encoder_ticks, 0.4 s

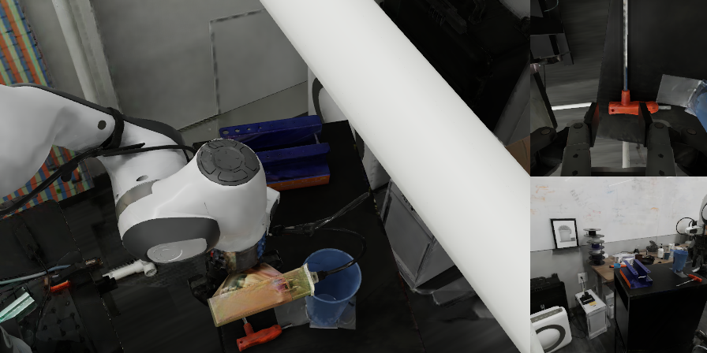R joints -10 -10 -5 -152 -5 142 -96, 396 -114 97, -2 -3 -100, 99 -11 -2, 40. Camera 244 -507 1035, 26 51 -82, 89 -45 0
1930,1933,1990,317,1995,3659,959,40

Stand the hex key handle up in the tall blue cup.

1931,1940,1980,334,1993,3656,948,39
